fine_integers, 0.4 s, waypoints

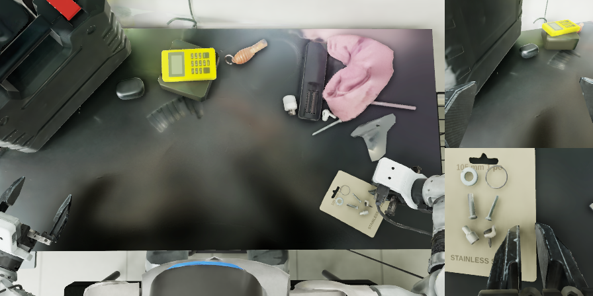R 173 -321 13, 8 46 -89, 90 -42 -13, 12. L 161 290 153, 90 -35 -28, -35 -94 4, 82. Camera 148 -3 881, 12 -1 -99, 0 -100 1
17324,-32140,1296,-23372,-14387,-4492,1153,16116,28960,15256,23001,-3760,17173,8220

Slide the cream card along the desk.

16585,-31640,1304,-23287,-14194,-4867,1130,16116,28956,15262,23000,-3763,17174,8220
